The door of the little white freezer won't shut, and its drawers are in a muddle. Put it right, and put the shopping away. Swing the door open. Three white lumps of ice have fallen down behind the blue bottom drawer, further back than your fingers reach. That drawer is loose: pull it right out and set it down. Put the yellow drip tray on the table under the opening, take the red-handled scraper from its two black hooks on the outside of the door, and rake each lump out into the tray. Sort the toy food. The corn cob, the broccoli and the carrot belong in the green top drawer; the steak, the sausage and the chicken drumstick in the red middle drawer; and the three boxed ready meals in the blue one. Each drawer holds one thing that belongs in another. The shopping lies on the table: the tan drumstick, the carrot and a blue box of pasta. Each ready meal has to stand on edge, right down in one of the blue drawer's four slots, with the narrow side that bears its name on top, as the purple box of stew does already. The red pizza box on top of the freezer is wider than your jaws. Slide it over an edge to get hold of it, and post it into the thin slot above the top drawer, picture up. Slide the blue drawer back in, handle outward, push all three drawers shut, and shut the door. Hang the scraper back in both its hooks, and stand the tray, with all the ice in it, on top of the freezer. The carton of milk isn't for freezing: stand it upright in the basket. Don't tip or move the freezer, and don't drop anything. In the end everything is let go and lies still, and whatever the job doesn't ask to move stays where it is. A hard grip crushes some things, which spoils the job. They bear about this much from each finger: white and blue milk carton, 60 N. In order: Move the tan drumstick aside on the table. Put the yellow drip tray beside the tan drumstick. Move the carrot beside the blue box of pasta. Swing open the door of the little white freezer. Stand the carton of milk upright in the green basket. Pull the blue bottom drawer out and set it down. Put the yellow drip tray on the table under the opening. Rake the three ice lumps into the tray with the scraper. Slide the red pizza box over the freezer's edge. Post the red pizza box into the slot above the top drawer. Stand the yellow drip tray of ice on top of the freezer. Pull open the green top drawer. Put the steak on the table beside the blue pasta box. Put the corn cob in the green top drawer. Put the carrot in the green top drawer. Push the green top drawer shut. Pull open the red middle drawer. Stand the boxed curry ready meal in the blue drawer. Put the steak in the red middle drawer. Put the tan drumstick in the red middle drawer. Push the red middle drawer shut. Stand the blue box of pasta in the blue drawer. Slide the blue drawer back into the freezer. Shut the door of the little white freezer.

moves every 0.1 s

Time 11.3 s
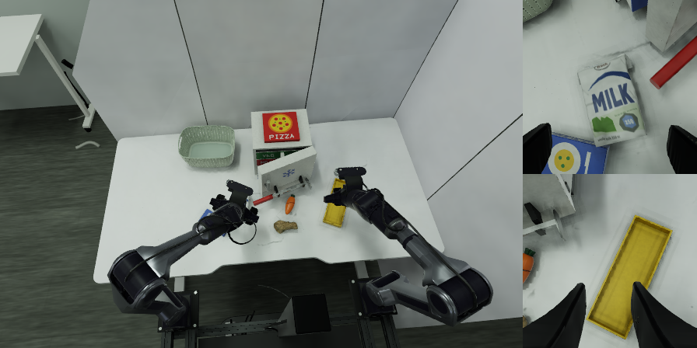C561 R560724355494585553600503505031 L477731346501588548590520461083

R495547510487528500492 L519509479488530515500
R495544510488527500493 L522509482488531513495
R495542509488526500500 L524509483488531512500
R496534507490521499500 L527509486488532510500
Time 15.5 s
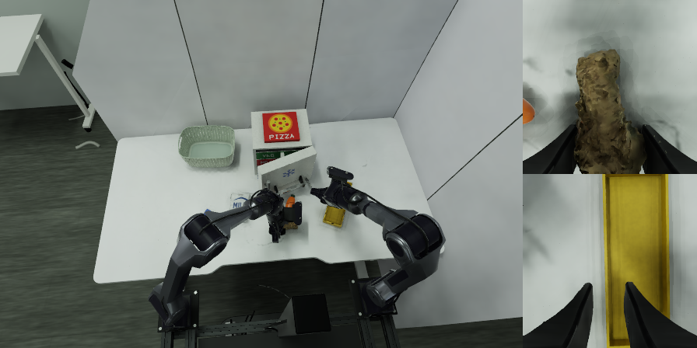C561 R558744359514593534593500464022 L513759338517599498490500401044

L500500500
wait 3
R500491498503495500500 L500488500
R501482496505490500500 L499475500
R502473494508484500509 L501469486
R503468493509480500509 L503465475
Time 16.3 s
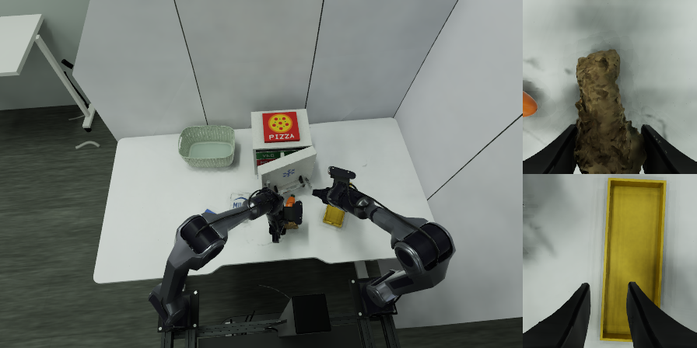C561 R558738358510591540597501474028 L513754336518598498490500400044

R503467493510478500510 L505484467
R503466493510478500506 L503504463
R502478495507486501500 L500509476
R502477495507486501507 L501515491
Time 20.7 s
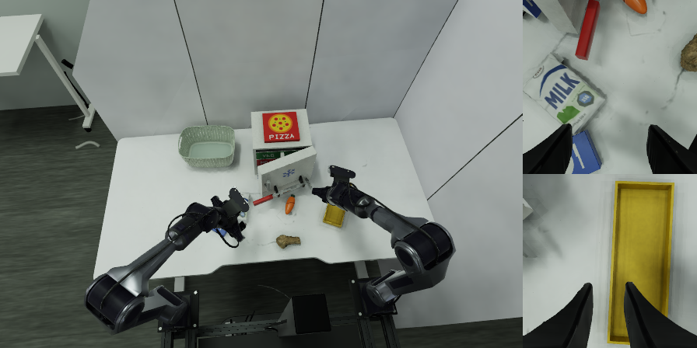C561 R557740359509592539595504469023 L476724336532589534559509420054

R502518499494509497500 L444465519509469487496
R503510497496504497500 L444465518508468486500
R504506496497501497500 L446466517507469486500
R504505495497500497500 L447467516507470487500
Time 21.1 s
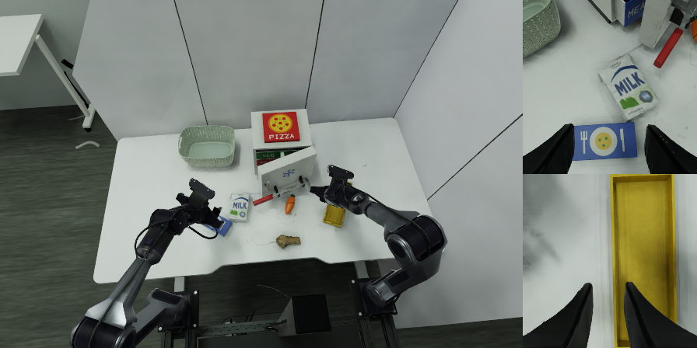C561 R556742360511592537593503464023 L457712342528580554584506447051

R504505495497500497500 L457474511505476489500
R504505495498500497500 L466478508504481491500
R503504496498500497500 L481486505503489494500
R502502497 L492491502502495497500
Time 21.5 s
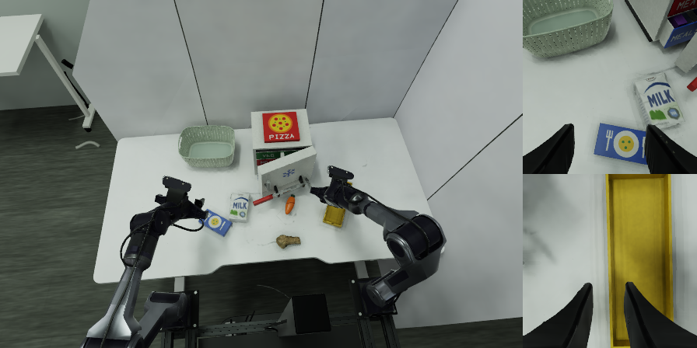C561 R557743359512593535593501464023 L446707344523576561594501465051

R501502498 L498495501
L500496500
L500496500
L500496500
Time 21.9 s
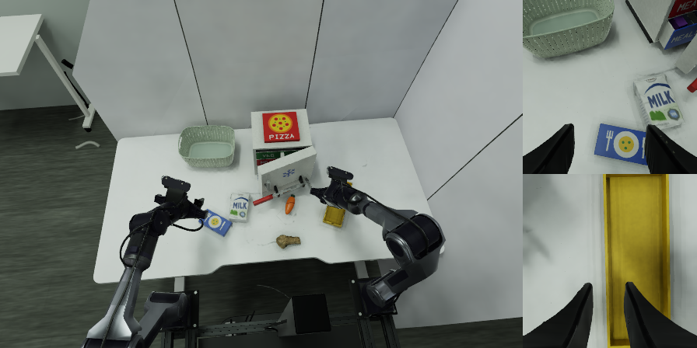C561 R557743359514593535593500464023 L446706344523575562594500465051

L500497500
hold
hold
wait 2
R502510505
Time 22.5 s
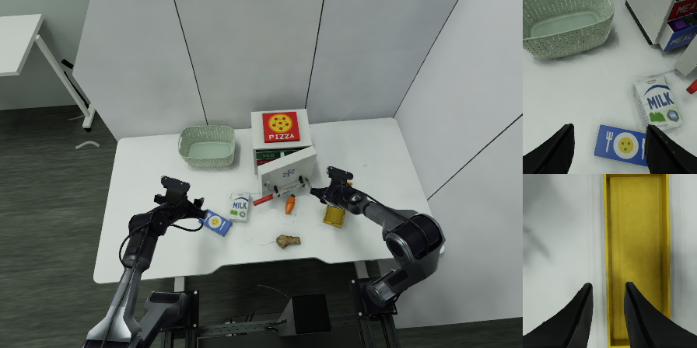C561 R557744359514593534593499464023 L446705344523575562594500465051

R503520509
R504528513
R505531516502500502500
R506530515
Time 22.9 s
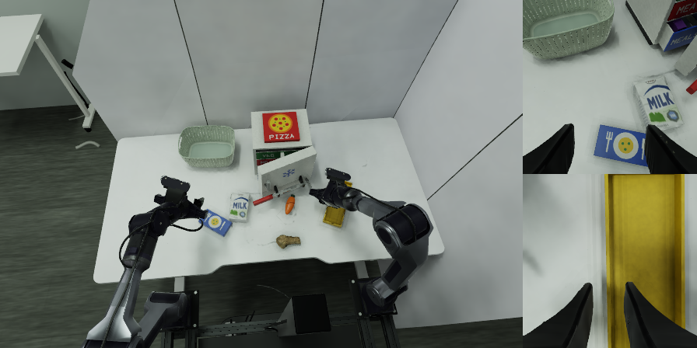C561 R558753362514593534594499465023 L446705344523575562594500466051

R505528514
R504518509
R502509505
R501502502
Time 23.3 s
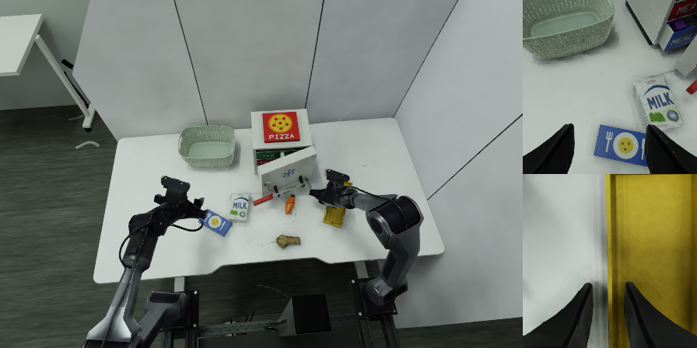C561 R559758365514593535594499465023 L446705344523575562594500466051

hold
hold
hold
R502500500500501501478
R502500500500500500478
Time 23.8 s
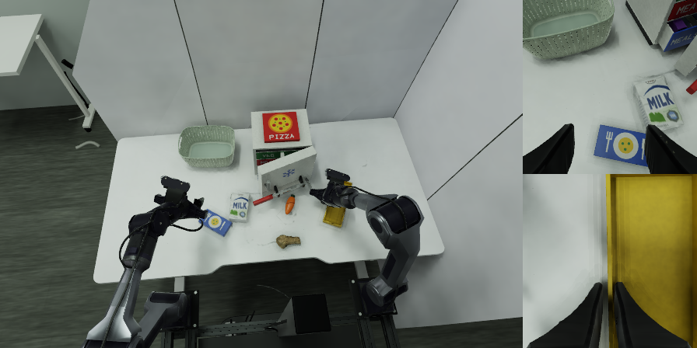C561 R559758365513593535593500464006 L446705344523575562594500466051

R501500500500500500492
hold
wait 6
R500485499
R500470499
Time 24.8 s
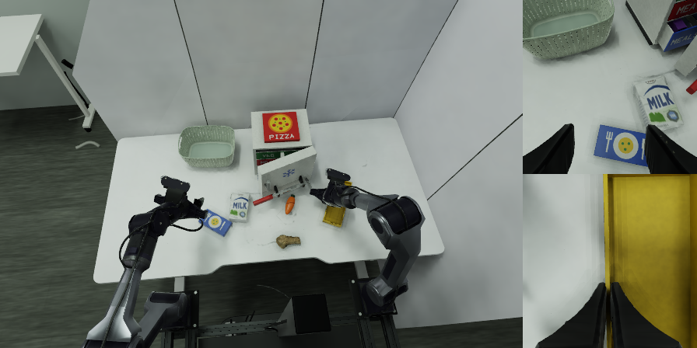C561 R559757365513593536594501465003 L446705344523575562594500466051

R492469487500496500498
R484475476500492500498
R479483469500489499498
R476491465500488499498
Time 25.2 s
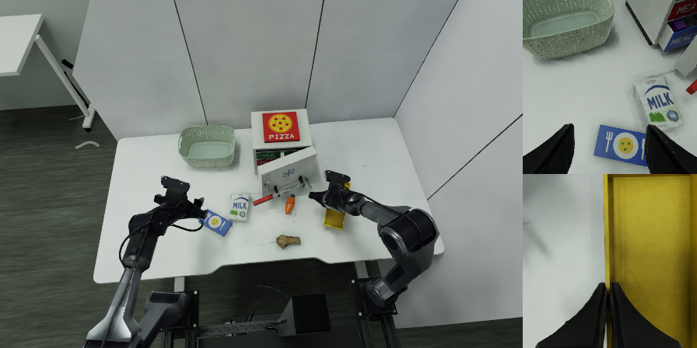C561 R555749358510593537596501472003 L446705344523575562594500466051

R475496463500488499498
R475498462500488500498
R481497473500491500498
R480497474501490500498
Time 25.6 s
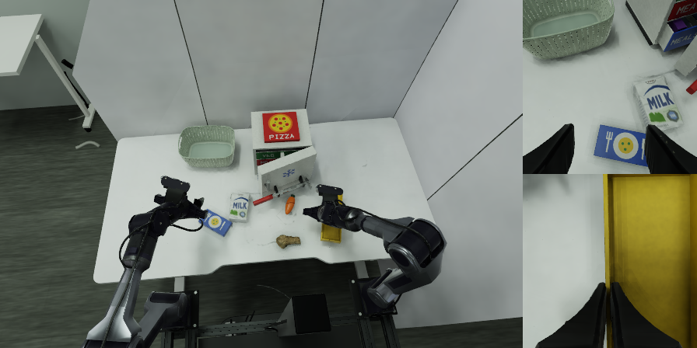C561 R549749346506593536599500484003 L446705344523575562594500466051

R477497471501489500498
R474497465501488500498
R480497473501490500498
R482501474501491500498
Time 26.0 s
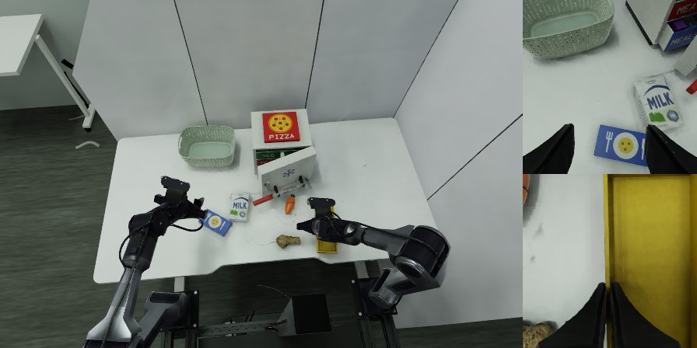C561 R542750336500593537600501496003 L446705344523575562594500466051

R483504475501491499498
R483506475501492500498
R484505479501493500498
R489503487501495500498
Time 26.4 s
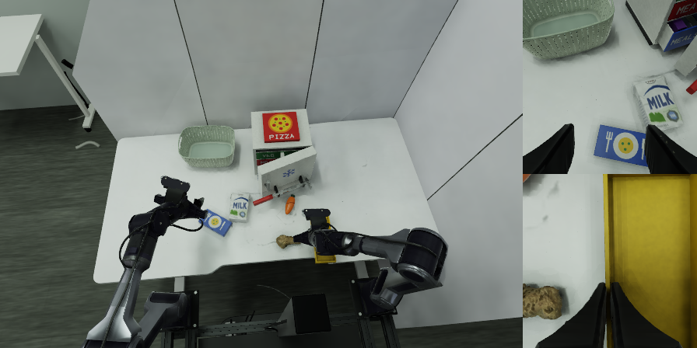C561 R539751328498593537600500504003 L446705344523575562594500466051

R492507493500497500498
R495511497
R496512498
R496511498
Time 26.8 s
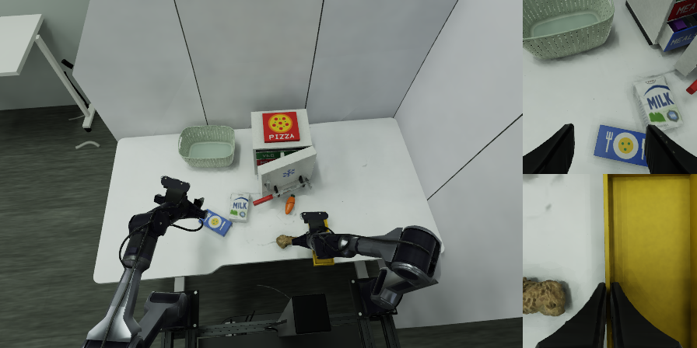C561 R538755327497593537600501505003 L446705344523575562594500466051

R497509498
R498509499
R497509499
R497509499501498500498
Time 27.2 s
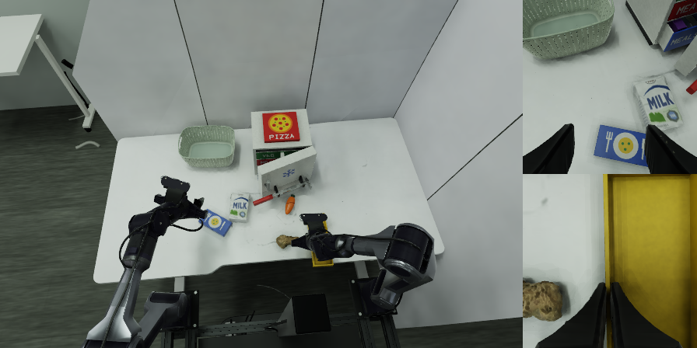C561 R537758327497593537600501505003 L446705344523575562594500466051

R497506499
R498503499
R498502498
R498502498
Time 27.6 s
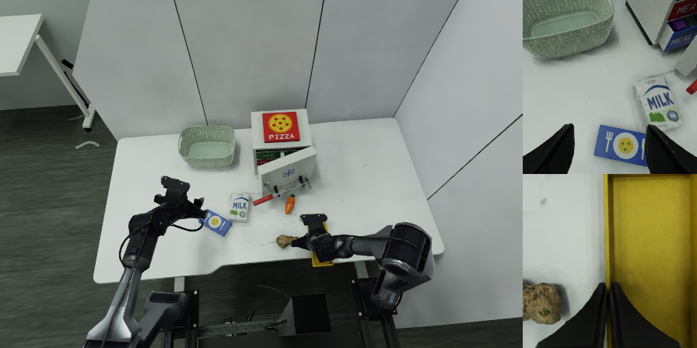C561 R537758327497592538600502505003 L446705344523575562594500466051

R498502498500498499514
R498501498500498499512
R499501498500499499508
hold
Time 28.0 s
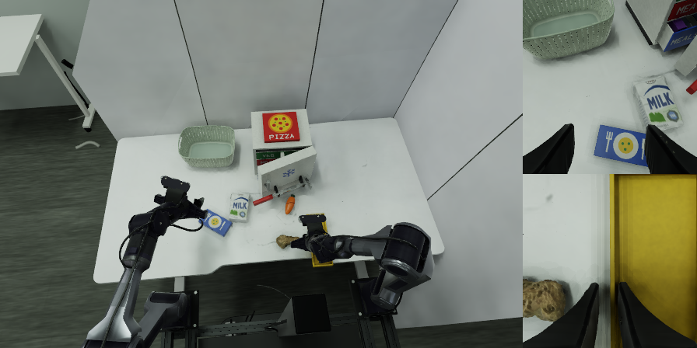C561 R537758327496592538600502507014 L446705344523575562594500466051

hold
hold
hold
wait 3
R500485501
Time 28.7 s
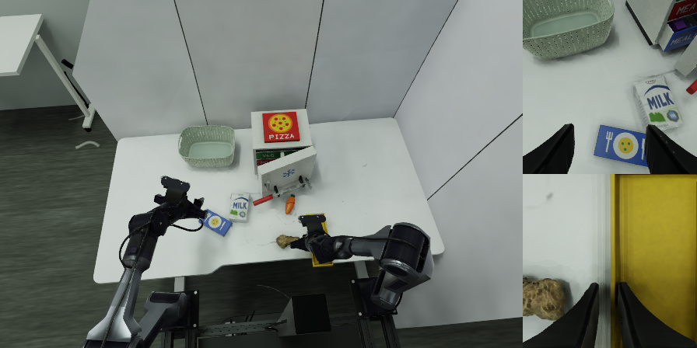C561 R537758327497592538600501507014 L446705344523575562594500466051

R500469501
R487462520504506500520
R473462540509512500520
R464469555513517501531
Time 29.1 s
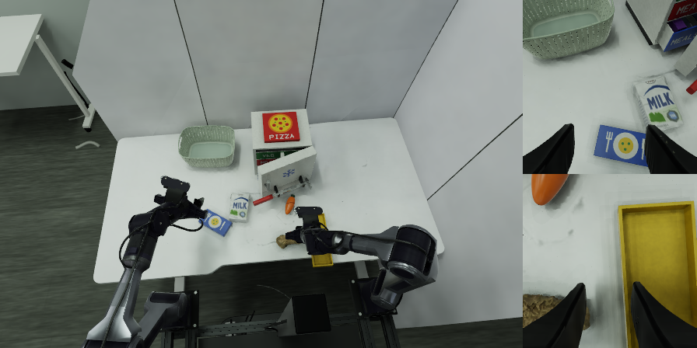C561 R532749333501591542600499498038 L446705344523575562594500466051

R462475560514519500522
R469481553513516500510
R476483544511513500500
R488487528507508500500
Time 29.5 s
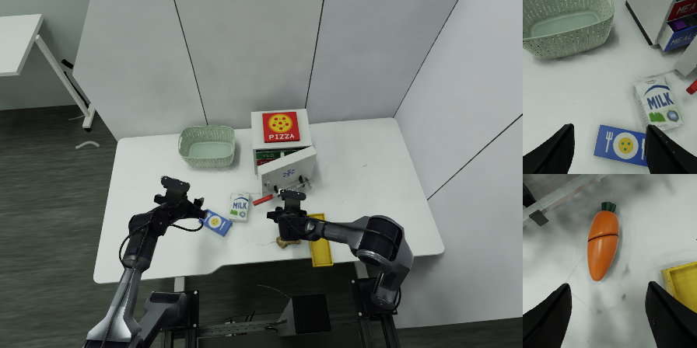C561 R520745348510585551598500481054 L446705344523575563594500466051

R496490516504504500500
R500492509503501501500
R500492507
R500492507
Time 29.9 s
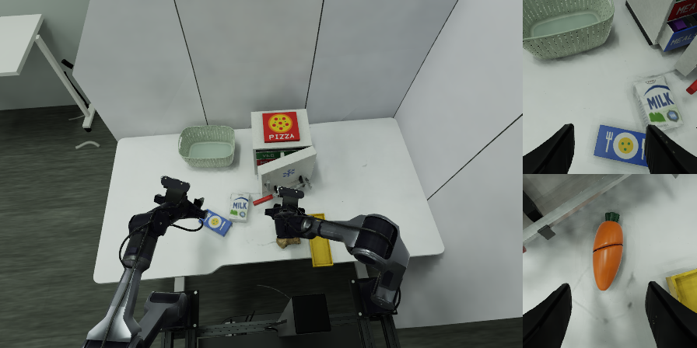C561 R520745349512585552598499479054 L446705344523575563594500466051

R500493507
R499493506
R498494504
R498495502
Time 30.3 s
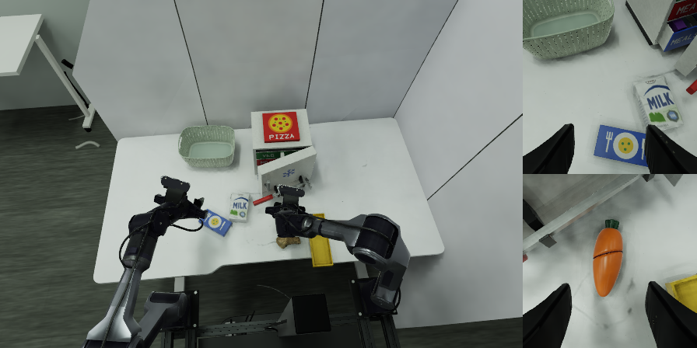C561 R520744351511584553598500479054 L446705344523575563594500466051

R498496501
R499498501
hold
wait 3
R501511506500498500500
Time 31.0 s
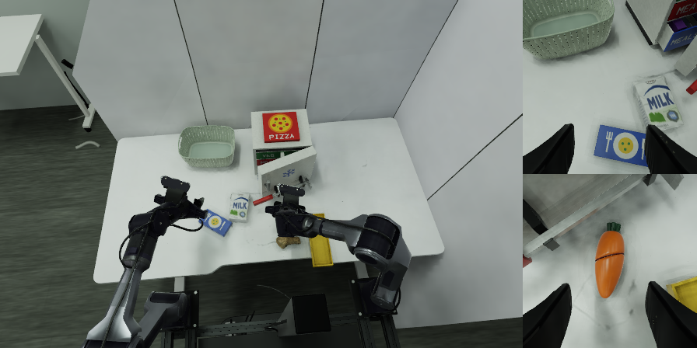C561 R520743351510584554598501480054 L446705344523575563594500466051

R503521513500496500500
R505532519500495499500
R508539519499494498500
R508538518499494498500
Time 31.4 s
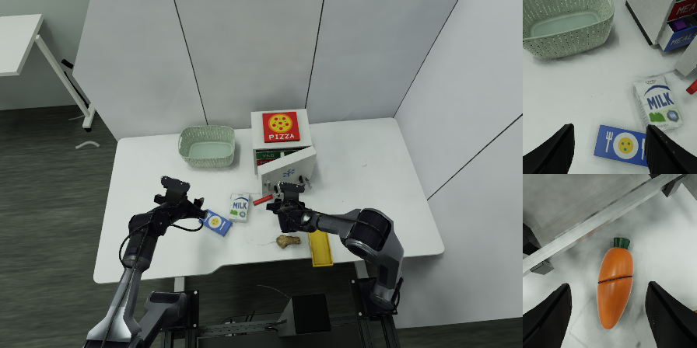C561 R520750357507583555599502484054 L446705344523575563594500466051

R508536516499494498500
R506525509498496499500
R504515502
R503509498
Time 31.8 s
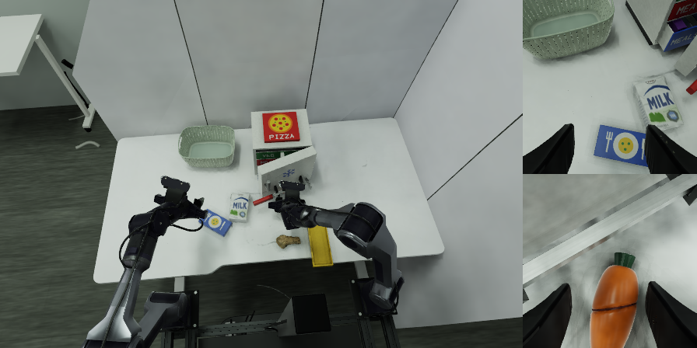C561 R521757362504583555599503488054 L446705344523575563594500466051

R503508496
R503507496
R504507496
R503506496499500498460
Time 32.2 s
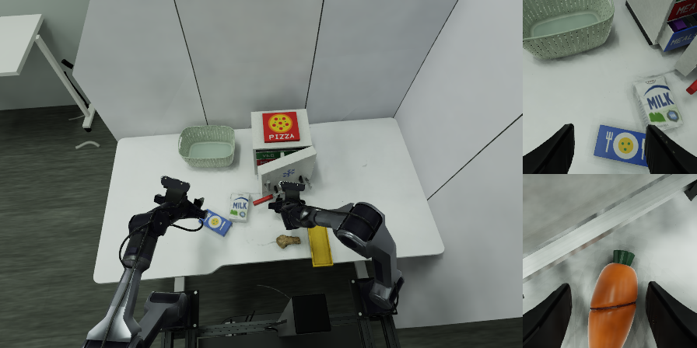C561 R522758362505584555599502488047 L446705344523575563594500466051

R502504497499500498460
R501502499500500499461
R501501499500500499470
R501501499500500499470
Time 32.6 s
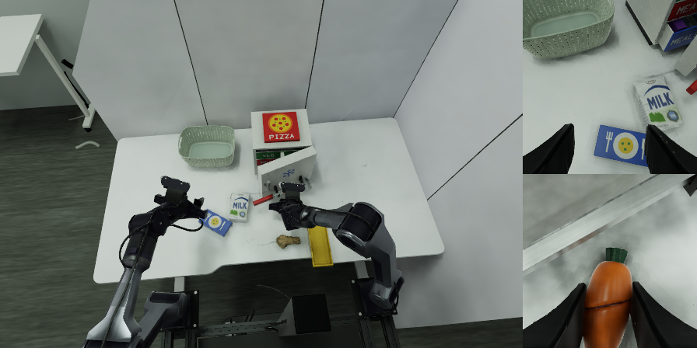C561 R522758361505584554599501489031 L446705344523575563594500466051

R501501499500500499470
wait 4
R501487500
R501472499
R492463485500496501490
R481457472501492502490
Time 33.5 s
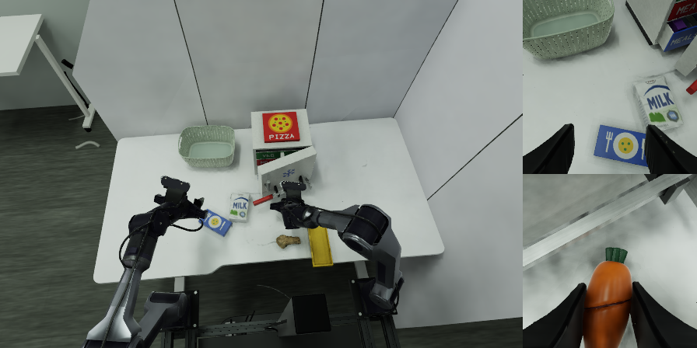C561 R524754360508584553599498489031 L446705344523575563594500466051

R474464464502489503490
R475474461501488502490
R476480462501489503490
R483486475501493503490
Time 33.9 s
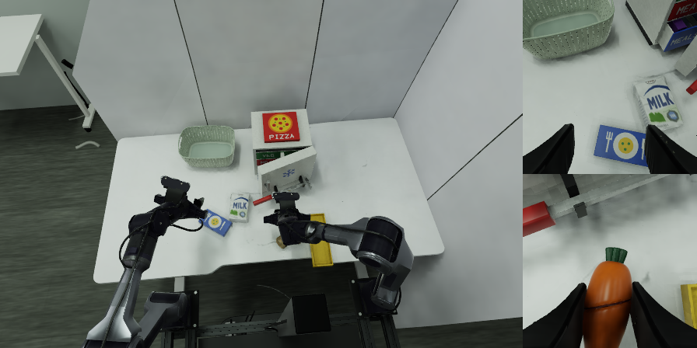C561 R516745346499584555600499503031 L446705344523575563594500466051

R478489478501494502490
R472490477500494502490
R465490473500493502490
R472492481500495503490
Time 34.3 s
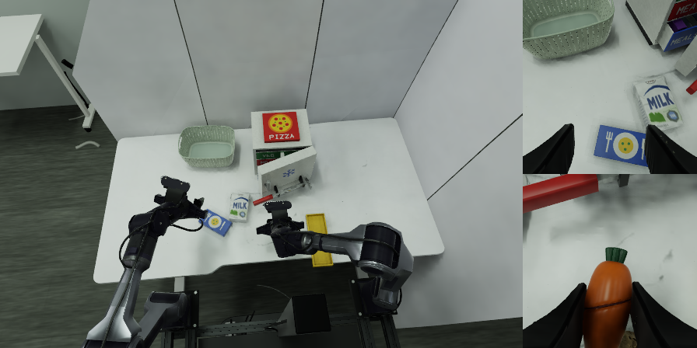C561 R509744338496583555599498510031 L446705344523575563594500466051

R470496484500496502490
R465498485500497502490
R457500483500497502490
R468498487499498503490
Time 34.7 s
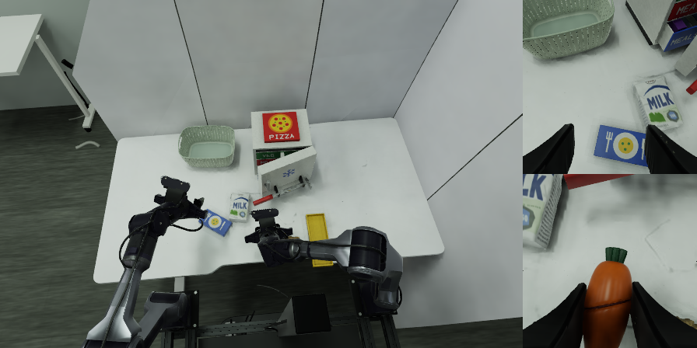C561 R499745333494583555599497515031 L446705344523575563594500466051

R467499489499499503490
R463501489499500503490
R456503488
R467500489
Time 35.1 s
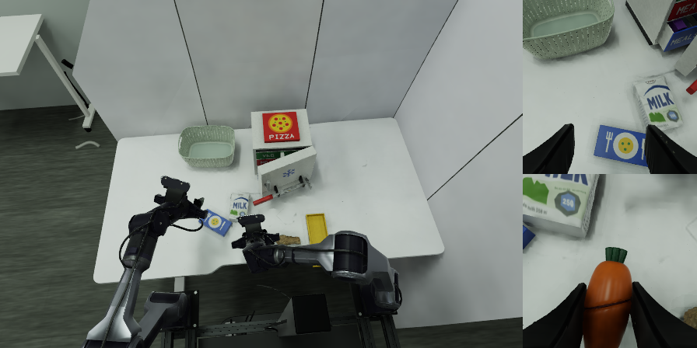C561 R489748329494584555599497514031 L446705344523575563594500466051

R472504491499500503490
R474507492499500503490
R472509492499500504490
R474507492499500504490
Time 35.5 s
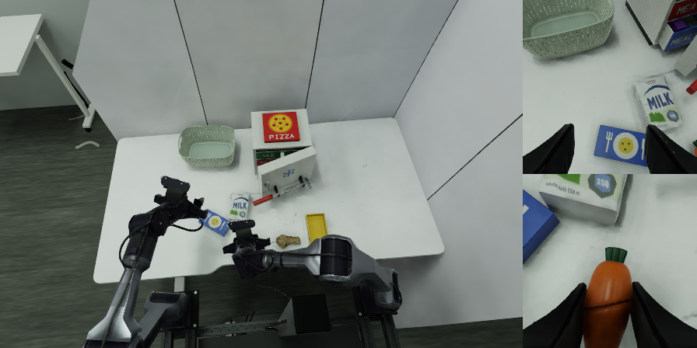C561 R482752327494584554599497515031 L446705344523575563594500466051

R481506495500501504490
R488505497500501504490
R491505498500501504490
R491503499500500504490
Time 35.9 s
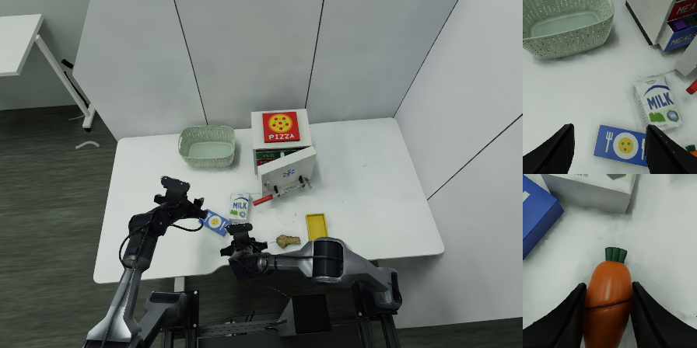C561 R480756326495584554599497513031 L446705344523575563594500466051

R490502499500499504490
R490502499500498504490
R490503499500498504490
R490502498500498504490
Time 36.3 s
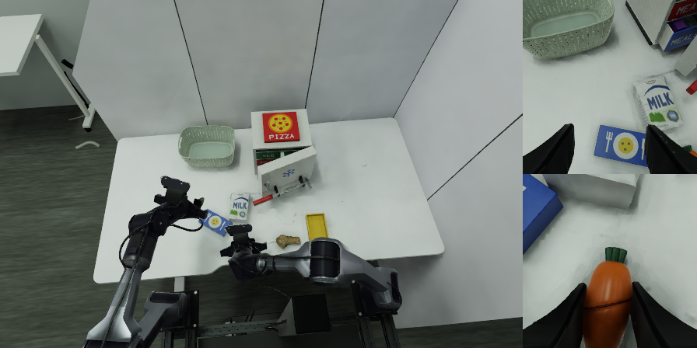C561 R480758326495584554599498513031 L446705344523575563594500466051

R491499498500498504490
R492499498499498503490
R492499498499498503490
R493499498499498503490
R493499497499499503514
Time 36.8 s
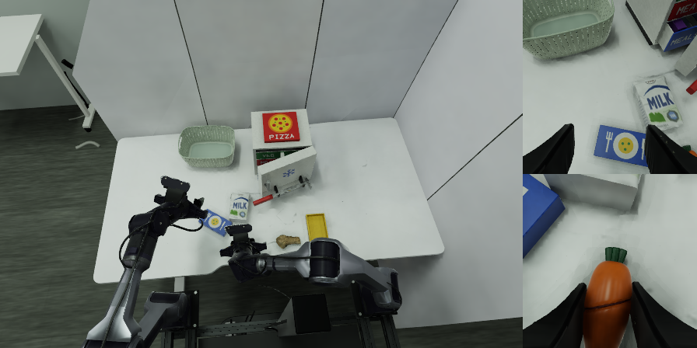C561 R480758326494583555599498513031 L446705344523575563594500466051

R494499498499499503512
R494499498499499502510
R497498499
R500498500
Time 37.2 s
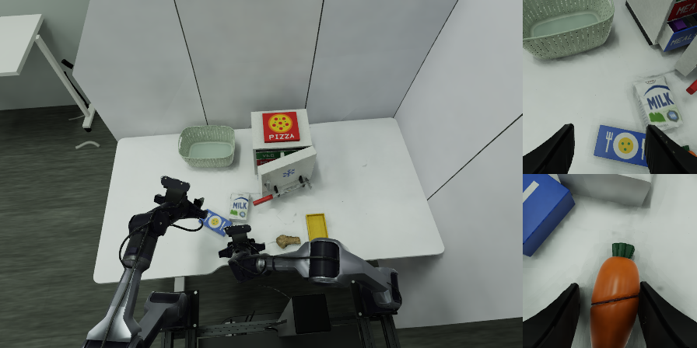C561 R478759326491584554599501515042 L446705344523575563594500466051

R500498500
R500498500
hold
hold
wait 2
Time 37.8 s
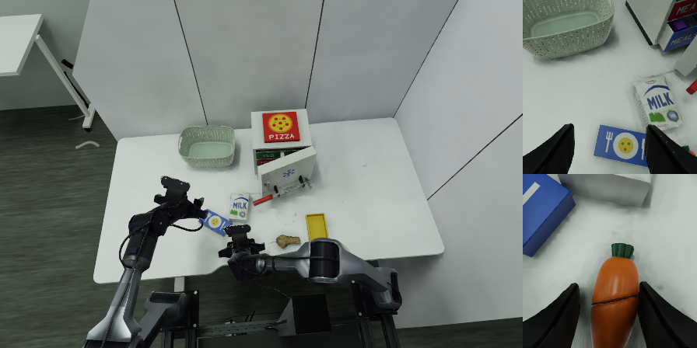C561 R478758326492584554599501514042 L446705344523575563594500466051

hold
hold
R501483500
R501467501
R512450513501496500500
